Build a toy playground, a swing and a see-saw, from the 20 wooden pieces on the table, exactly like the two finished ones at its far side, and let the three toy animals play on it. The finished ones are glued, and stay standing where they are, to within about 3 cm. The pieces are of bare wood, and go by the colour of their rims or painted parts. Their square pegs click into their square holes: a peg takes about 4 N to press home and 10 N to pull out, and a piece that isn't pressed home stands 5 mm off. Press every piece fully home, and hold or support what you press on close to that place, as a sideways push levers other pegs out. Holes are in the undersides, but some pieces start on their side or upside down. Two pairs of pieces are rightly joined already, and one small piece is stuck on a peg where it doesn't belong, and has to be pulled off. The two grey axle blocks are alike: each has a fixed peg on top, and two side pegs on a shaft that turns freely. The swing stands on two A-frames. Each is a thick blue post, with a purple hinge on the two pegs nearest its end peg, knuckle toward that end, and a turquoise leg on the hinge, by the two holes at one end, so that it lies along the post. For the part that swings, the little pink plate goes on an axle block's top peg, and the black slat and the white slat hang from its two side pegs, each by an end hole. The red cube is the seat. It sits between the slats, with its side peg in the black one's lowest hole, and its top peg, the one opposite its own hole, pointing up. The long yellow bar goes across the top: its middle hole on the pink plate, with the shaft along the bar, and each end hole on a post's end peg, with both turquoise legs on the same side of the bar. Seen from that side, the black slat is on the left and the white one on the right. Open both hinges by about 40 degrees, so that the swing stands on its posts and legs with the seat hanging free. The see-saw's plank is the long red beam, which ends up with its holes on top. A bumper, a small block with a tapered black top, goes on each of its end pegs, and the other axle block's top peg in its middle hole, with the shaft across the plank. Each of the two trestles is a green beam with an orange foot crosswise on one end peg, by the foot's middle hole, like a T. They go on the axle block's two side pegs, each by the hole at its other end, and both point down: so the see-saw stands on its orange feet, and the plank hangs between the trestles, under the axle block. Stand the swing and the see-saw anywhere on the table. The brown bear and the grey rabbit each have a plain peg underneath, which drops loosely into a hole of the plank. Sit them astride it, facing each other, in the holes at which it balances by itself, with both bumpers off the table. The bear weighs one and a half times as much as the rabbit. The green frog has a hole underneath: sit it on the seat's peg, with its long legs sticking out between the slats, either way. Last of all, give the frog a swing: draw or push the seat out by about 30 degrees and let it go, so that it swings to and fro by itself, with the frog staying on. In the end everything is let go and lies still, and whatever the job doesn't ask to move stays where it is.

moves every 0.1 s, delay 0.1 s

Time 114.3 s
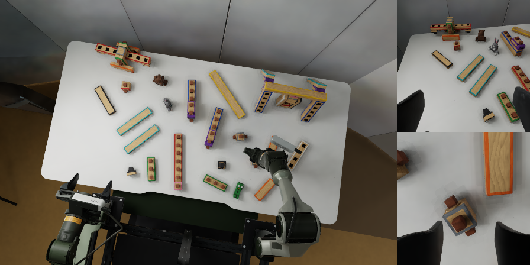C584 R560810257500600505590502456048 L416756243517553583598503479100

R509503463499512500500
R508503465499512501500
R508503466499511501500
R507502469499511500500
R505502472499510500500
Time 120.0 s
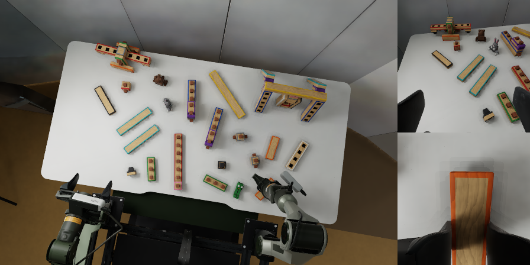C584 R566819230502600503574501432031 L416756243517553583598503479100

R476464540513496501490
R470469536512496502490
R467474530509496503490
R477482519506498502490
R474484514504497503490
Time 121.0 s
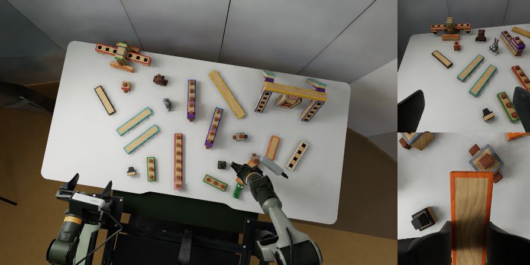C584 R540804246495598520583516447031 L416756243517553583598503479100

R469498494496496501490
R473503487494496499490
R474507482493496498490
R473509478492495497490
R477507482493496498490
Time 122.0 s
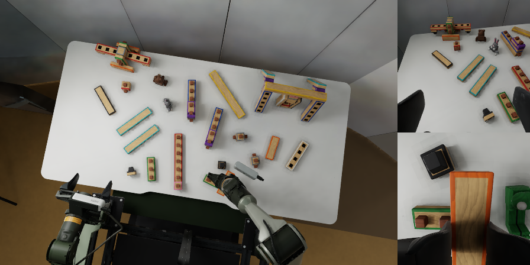C584 R525811235499600505589503455031 L416756243517553583598503479100

R495506494498500499490
R495505495498500499490
R495505495
R496505495498499499490
R496503497
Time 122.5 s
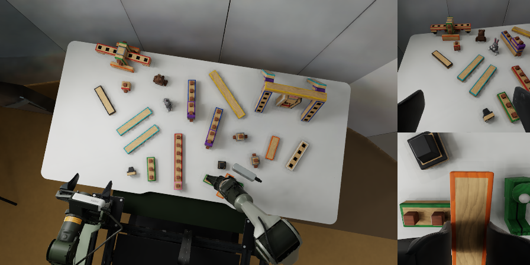C584 R525813232501600501589500455031 L416756243517553583598503479100

R497501499
R497499500
R497499501
R496499501
R496499501
R497499501
R497499501
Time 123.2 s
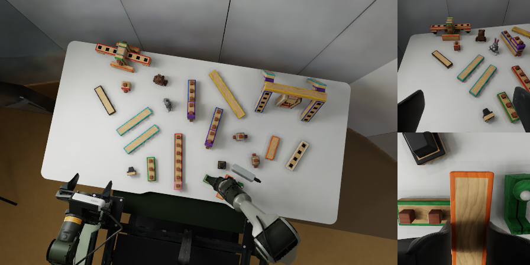C584 R525814231502600500590498456031 L416756243517553583598503479100

R498499502
R498499501
hold
hold
hold
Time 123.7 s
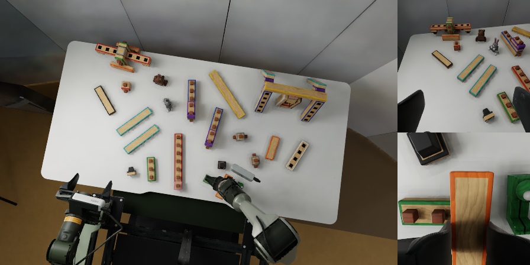C584 R524814232501600501590499456031 L416756243517553583598503479100

hold
R500502500
R499504499
R499505499
R499506499
R499504499
R500503499
R501502499
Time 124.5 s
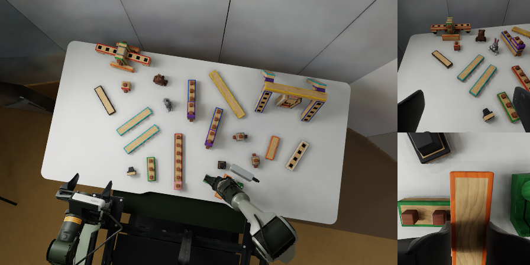C584 R523815232501600501590499456031 L416756243517553583598503479100

R501501499
R501501499
R501501499
R501501499
R501501499
R502501499
R502501498
R501500499
R501500499
hold
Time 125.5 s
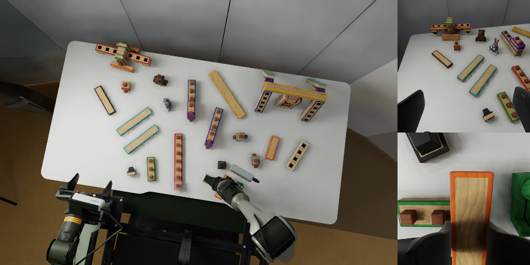C584 R524816231501600500590499456031 L416756243517553583598503479100

hold
R501501499
R501502499501499500490
R500502500
R500502500
R499502501
R500502500
R500503500
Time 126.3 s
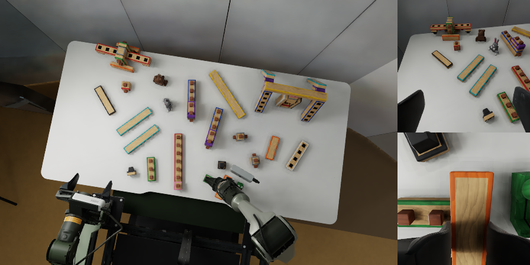C584 R524816231501600501590500456031 L416756243517553583598503479100

R500503500
R500504501
R501505502
R501505501
R501505501
R501505500
R501502500
hold
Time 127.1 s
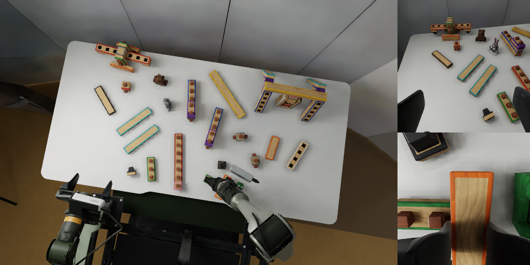C584 R524817231501600501590500456031 L416756243517553583598503479100

hold
R502503500
R502506499499500499490
R503508498
R504509496
R503507497
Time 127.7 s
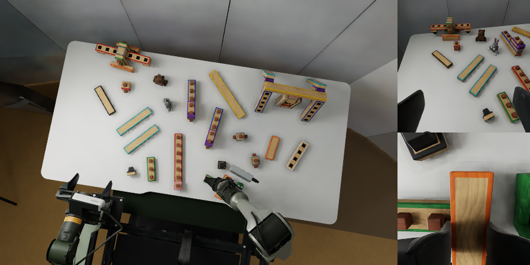C584 R524819231501600501590500457031 L416756243517553583598503479100

R503504497
R501502499
R500499501500501500490
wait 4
R500500501500501500514 L501510508494500501460
R500500501500501500508 L503520516489500502460
R500500501500501500506 L504529524483499503463
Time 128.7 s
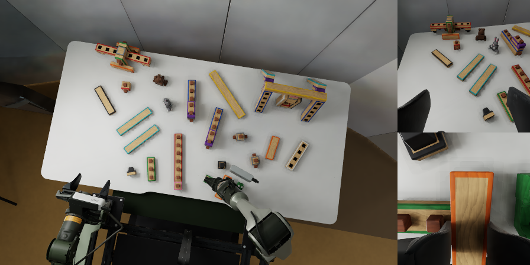C584 R524819231501600501590500457040 L416758244516558580598503479067

L505534528480499504482
L503524521486500503493
R500492501 L505523523486501502500
R500484501 L506524526483500502500
R499483501 L506521523486500502500
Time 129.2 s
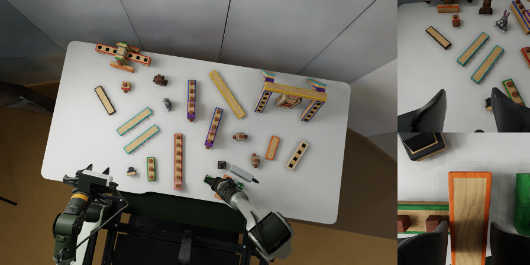C584 R524818231501600502590500456039 L417770254512577563598502479050

R503478502 L506517527488499501500
R506474503501499501500 L505513534489498502500
R508470504 L505513540489498502500
R516469508503499502500 L502515539488495501500
R524469511504498503500 L499517535486491500500
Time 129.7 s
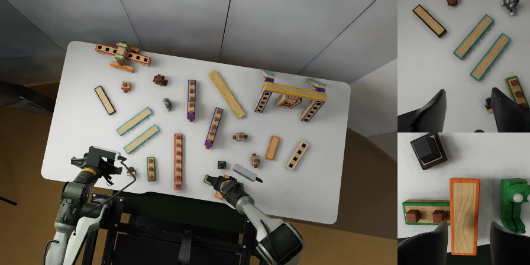C584 R526810233501600503590501457039 L419777264508588548598502480050

R522475510504498503500 L497514526489491499500
R525477507504497502500 L495515524489489499500
R529476506505498502500 L493517524488488499500
R525479504504498501500 L493514521490489500500
R526478504505497501500 L492517523489488500500
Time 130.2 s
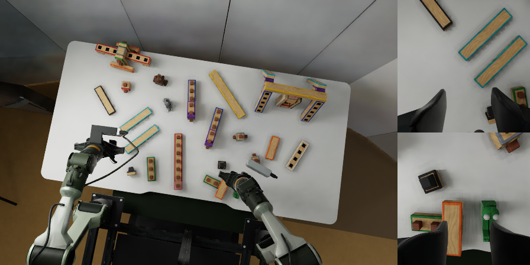C584 R536800238497599511591507458039 L417785274503595531600499493050

R528476504506497500500 L490520526488486500500
R525479503506497500500 L490518523489488500500
R524479501506498500500 L489519525490488500500
R524479501506498500500 L487520528490487500500
R525478501506497499500 L486521531490486500500
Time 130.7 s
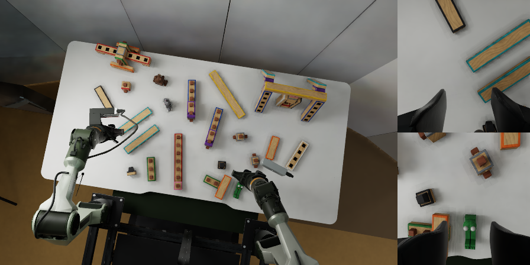C584 R547792241497598520591511461039 L414792285500598517600499510050

R525478500507497498500 L486520534492486500500
R524477499507497498500 L486519534494487501500
R524476500508498497500 L485519535495487501500
R516482499505498498500 L489514524497491501500
R516482499505498498500 L488513525498491500500
